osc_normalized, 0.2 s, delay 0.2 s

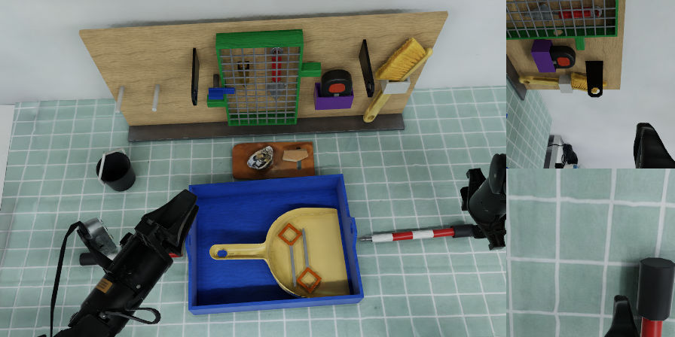R 290 -395 62, 3 -10 -99, -100 -7 -2, 45. L 232 103 311, 85 -52 -9, 6 -9 99, 25. Camera 12 -9 858, 45 3 -89, 0 -100 -4

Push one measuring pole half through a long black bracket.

[-0.016, -0.001, -0.123, 0.001, 0.004, 0.001, 0.08, 0.000, 0.000, 0.000, 0.000, 0.000, 0.000, 0.48]
